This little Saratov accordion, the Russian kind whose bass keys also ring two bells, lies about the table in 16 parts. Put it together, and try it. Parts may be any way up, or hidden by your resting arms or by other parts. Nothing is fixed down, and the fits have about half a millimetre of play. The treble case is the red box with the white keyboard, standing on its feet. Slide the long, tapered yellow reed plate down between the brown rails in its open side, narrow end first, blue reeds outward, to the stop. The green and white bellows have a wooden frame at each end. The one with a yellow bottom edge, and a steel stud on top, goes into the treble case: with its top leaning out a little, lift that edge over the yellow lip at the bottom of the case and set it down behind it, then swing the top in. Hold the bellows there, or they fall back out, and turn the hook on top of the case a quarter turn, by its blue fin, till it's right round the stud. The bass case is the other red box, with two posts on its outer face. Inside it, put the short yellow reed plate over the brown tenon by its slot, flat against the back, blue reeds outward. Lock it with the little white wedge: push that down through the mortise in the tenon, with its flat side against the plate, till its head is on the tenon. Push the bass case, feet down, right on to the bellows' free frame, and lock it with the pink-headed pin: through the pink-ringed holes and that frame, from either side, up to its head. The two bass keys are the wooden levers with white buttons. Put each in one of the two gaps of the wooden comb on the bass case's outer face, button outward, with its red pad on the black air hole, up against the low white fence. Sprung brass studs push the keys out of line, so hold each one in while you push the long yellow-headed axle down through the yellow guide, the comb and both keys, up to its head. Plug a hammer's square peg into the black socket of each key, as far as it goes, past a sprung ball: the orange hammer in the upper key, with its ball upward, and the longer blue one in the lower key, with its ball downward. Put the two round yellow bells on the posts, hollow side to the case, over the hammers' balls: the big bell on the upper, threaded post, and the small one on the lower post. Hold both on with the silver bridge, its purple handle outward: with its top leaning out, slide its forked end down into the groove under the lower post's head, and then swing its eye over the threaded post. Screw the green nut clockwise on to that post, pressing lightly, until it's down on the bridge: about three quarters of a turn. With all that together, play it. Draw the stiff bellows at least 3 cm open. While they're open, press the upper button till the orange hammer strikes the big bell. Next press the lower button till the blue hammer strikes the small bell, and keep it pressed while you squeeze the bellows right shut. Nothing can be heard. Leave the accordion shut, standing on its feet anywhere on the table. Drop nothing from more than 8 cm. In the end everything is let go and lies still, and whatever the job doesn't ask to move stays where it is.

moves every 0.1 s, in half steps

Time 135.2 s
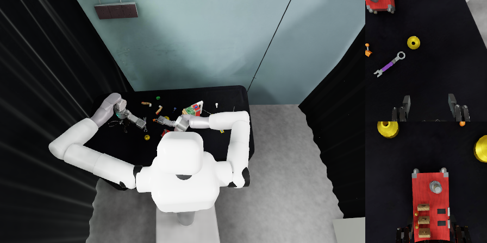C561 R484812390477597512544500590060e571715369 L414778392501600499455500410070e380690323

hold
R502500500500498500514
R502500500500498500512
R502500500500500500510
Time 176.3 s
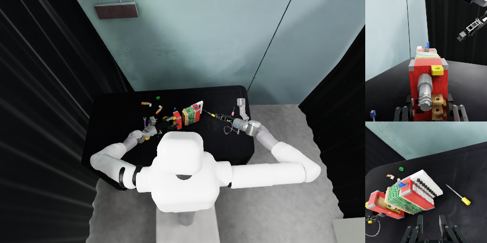C561 R558774414443553563581548533029e628705306 L489795414589499545545498411060e397747329

R550530537489514485500 L539512522504496504490
R550530537489516485500 L523504513
R548532537487516485500 L508498508
R546530537487516487500 L500498504
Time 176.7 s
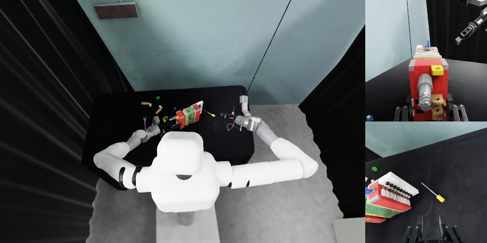C561 R569782420457565562589541518029e627706311 L493796416589500546546500411060e399749331

R546530537489516485500
R548534537487516483500
R540528534489514487500
R540528536489514485500e488520535
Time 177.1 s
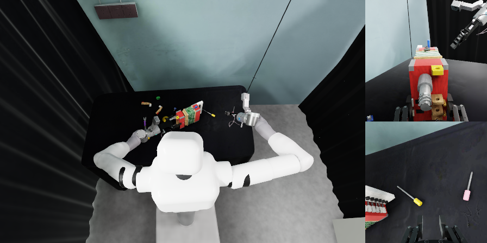C561 R579789427473575560595531504029e625708318 L493796416589500546546500411060e399749331

R546536535485518483500e485524543
R532530526487514489500
R529532524487516485500
R534534528485520481500
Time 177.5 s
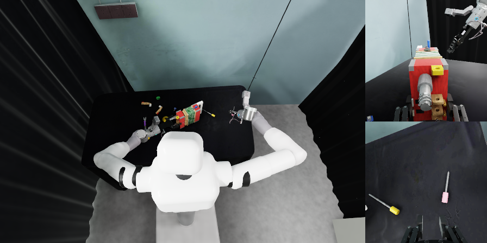C561 R588797432490584554597519489029e622712326 L493796416589499546546500411060e399749331

R517522523489512487500
R513520519489512487500
R517524515487516485500
R507520516489512489500
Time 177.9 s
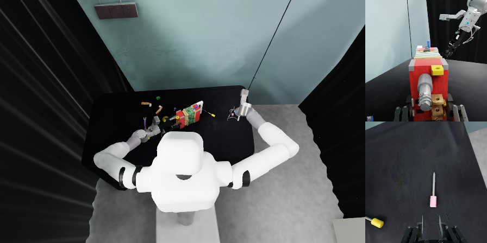C561 R592802435504589546597508477029e618715335 L493796416589499546546500411060e399749331

R503518512494506492500
R503516510496504494500
R500516506498504496500
R500516504498504496500
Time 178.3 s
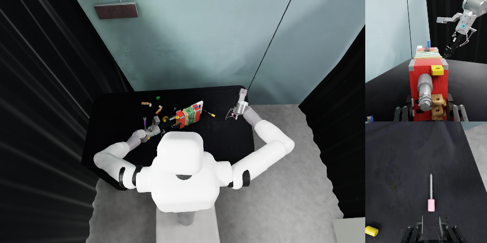C561 R592805437509590544596503473029e615716339 L493796416589499546546500411060e399749331

R500518502496504496500
R500516504
R500514504498502498500
R502510504
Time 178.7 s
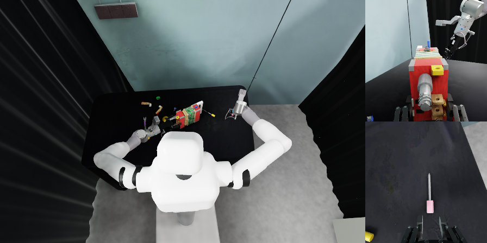C561 R593808437511590542596501472029e613717341 L493796416589499546546500411060e399749331

R500506502
hold
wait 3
L502502500
L504502500500498500490
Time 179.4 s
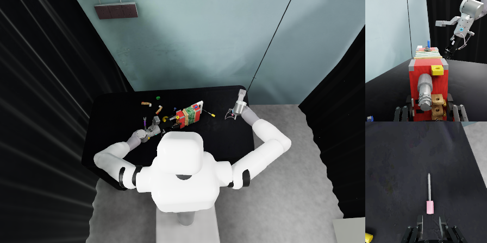C561 R593808437512590542596501471029e613718341 L493796416589499546546500411060e400749331

L506502500
L508502498
L508504500
L508504502
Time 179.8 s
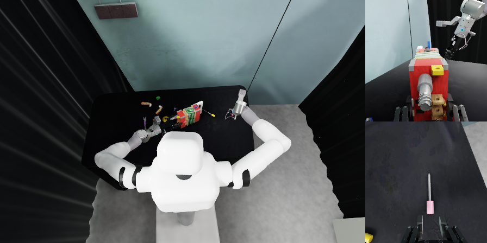C561 R593808438512590542596501471029e613718341 L495796417588499547547500412060e400749331

L508504502
L508502502
L508502504
L508502506
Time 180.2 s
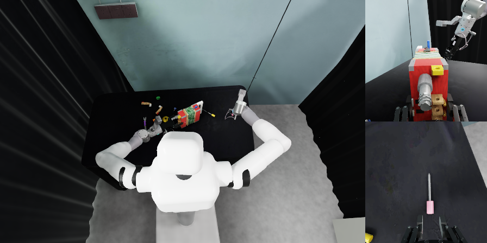C561 R593808438512590542596501471029e613718341 L496796417588499547547500412060e401750332

L508500506
L510500505
L510500505
L510500505
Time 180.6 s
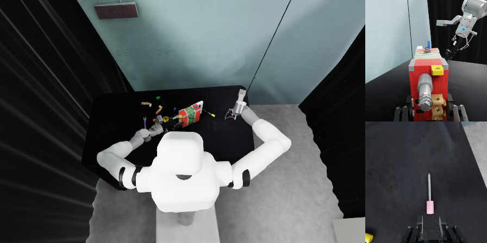C561 R593808438512590542596501471029e613718341 L498796418588499547547500412060e402750333

L506500504
hold
hold
hold
R500516504500500498500
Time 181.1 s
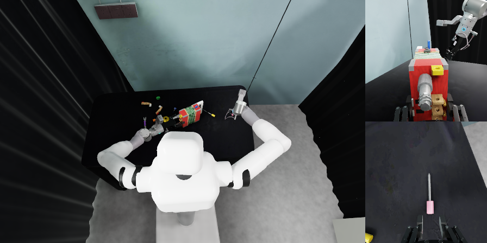C561 R593808438512590542596501471029e613718341 L498796419588499547547500412060e403750333

R500530508
R498528506
R502522506
R502518508
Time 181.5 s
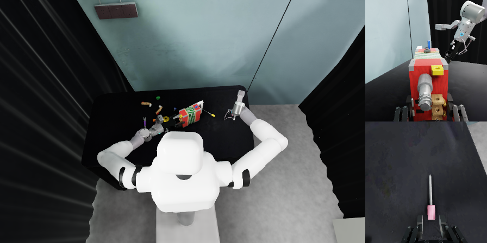C561 R593814439512590542596500472029e610720344 L498796419588499547547500412060e403750333

R502518506
R502514506
R502514504
R502514504
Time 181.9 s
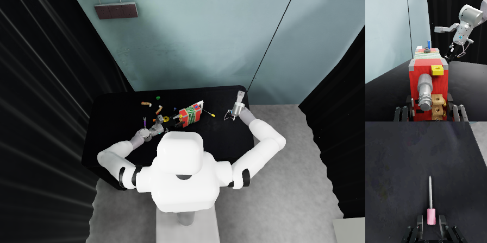C561 R593817441512590542596500471029e609721345 L498796419588499547547500412060e403750333

R502512504
R500506502498500500487
R500502500498500500487
R500500500500500500491
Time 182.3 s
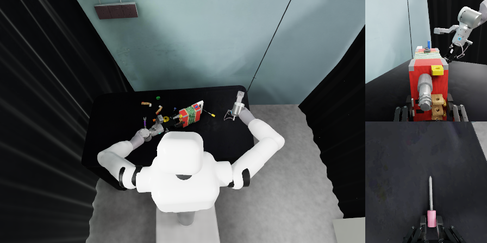C561 R593818441512590541596500472018e608722346 L498796419588499547547500412060e403750333

hold
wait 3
R502502500
R502504500
R502504500500500500484
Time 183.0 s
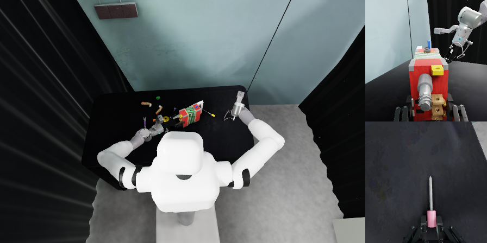C561 R594818441512590541596500472015e608722346 L498796419588499547547500412060e403750333

R500502500500500500484
R500502500500500500487
R500502500500500500487
R500502500500500500487
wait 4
R496470494498494506490
R491438490497490510490
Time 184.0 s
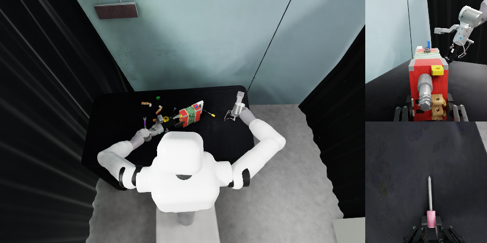C561 R593818440510591540596501474014e609721345 L498796419588499547547500412060e403750333

R475426477499484518490
R454434461500476526490
R453454449497480524490
R459462454499486518490
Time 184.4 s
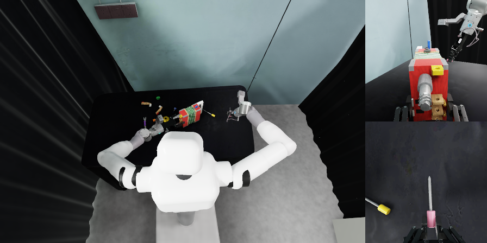C561 R584806431489592538598516488014e617715336 L498796419588499547547500412060e403750333

R453466453501486518490
R470476472501490512490
R470480472501492510490
R456478463501488512490
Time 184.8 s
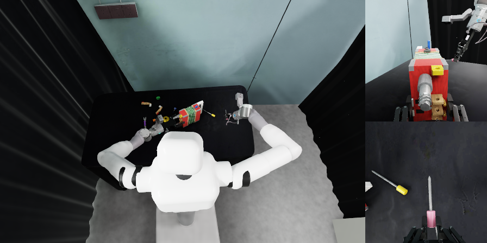C561 R576802423478591536597525496014e620713331 L498796419588499547547500412060e403750333

R449476451501486516490
R470484468501492510490
R470486470500494508490
R456482461501490512490
